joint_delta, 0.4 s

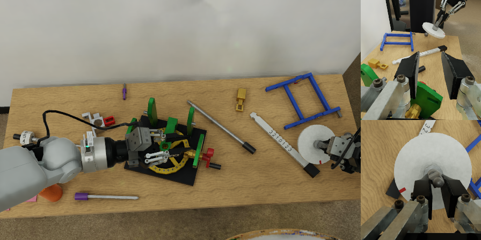R joints -97 1 43 112 29 -17 -20, 420 -351 348, 49 26 -83, 84 -40 37, 16. L joints 152 36 -86 -94 -71 -34 31, 419 12 429, 13 -98 -18, -99 -13 2, 29. Camera 129 45 1214, 41 -3 -91, -6 -100 0

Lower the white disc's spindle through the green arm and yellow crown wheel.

R466665476648279523663484 L533476484440456447468499
